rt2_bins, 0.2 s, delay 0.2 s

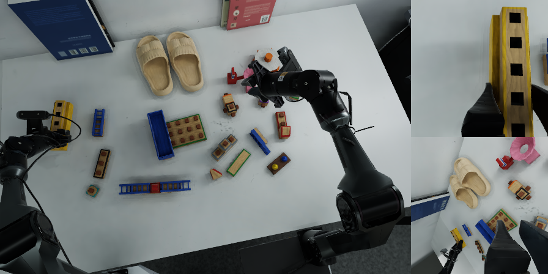R 448 -179 228, 44 42 -79, -63 -48 -61, 27. L 482 422 59, 49 -10 -87, -19 -98 0, 52. Camera 118 13 930, 29 -6 -96, -19 -98 0

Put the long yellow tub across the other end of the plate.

0 128 128 128 128 128 128 187 139 112 156 113 117 138 159
